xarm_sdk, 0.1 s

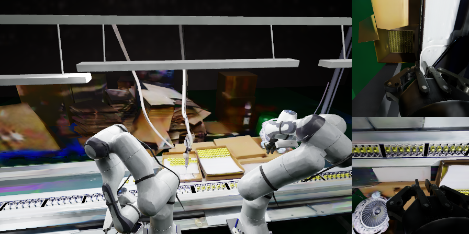R 380 -529 364, 26 0 -97, 0 100 0, 24. L 147 437 13, 0 1 -100, 100 0 0, 17. Camera -672 244 1124, 91 -11 -40, -12 -99 0
right.set_servo_cartesian([380.4, -528.9, 364.0, 179.8, 14.8, -179.9])
right.set_gripper_position(234)
left.set_servo_cartesian([147.4, 437.3, 13.2, 179.8, -0.4, 90.1])
left.set_gripper_position(167)

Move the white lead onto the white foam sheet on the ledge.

right.set_servo_cartesian([380.4, -528.9, 364.0, 179.8, 14.8, -179.8])
right.set_gripper_position(233)
left.set_servo_cartesian([146.7, 437.4, 13.2, 180.2, 0.1, 90.1])
left.set_gripper_position(1)
